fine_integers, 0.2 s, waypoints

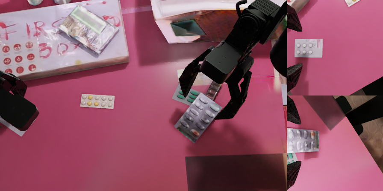R 400 -120 49, -43 30 -85, 61 79 -3, 78. L 379 298 49, 0 1 -100, -86 52 0, 69. Camera 156 -7 856, 32 1 -95, 3 -100 0
39984,-12021,4950,-8506,-24652,-2052,7776,37884,29787,4932,-15419,27352,99,6949

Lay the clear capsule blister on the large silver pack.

39970,-11994,4956,-8529,-24645,-2043,7866,37645,29996,4607,-15397,27342,84,6820
